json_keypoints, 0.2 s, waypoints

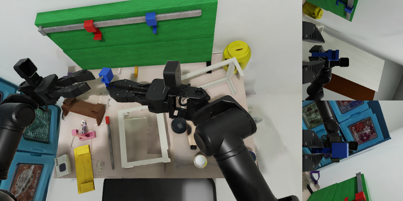R 374 34 291, 21 98 -4, 90 -21 -38, 12. L 396 107 309, 5 -98 18, -91 3 41, 40. Camera 150 -205 829, 32 21 -93, 3 -98 -21
{"right": {"points": [349.3, -83.2, 296.0, 359.8, 37.4, 296.8, 388.7, 30.7, 284.5]}, "left": {"points": [389.6, 225.3, 287.7, 368.3, 108.1, 321.2, 423.0, 106.5, 296.4]}}

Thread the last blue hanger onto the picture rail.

{"right": {"points": [335.7, -160.3, 320.9, 400.2, -58.9, 313.3, 415.3, -70.9, 308.0]}, "left": {"points": [344.7, 305.4, 278.9, 367.2, 184.0, 269.9, 417.8, 210.5, 247.6]}}
